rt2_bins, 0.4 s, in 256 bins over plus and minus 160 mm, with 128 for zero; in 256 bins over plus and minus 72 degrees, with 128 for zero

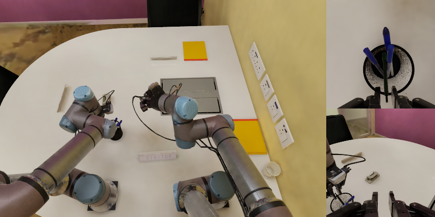R 368 47 332, 57 57 -60, 71 -71 0, 20. L 340 293 115, 0 0 -100, -98 -18 0, 21. Camera -154 -45 1080, 53 1 -85, -2 -100 -2

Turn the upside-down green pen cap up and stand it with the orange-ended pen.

0 128 128 128 128 128 128 195 128 128 127 128 128 128 255
